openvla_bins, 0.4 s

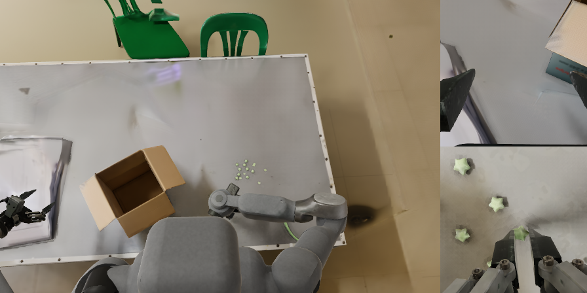R 16 290 1428, 2 32 95, 86 48 -18, 15. L -635 181 1195, 37 -42 83, 87 47 -15, 88. Camera 1453, 1 -39 -92

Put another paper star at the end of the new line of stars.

128 133 128 127 127 125 39 128 128 128 128 128 128 255
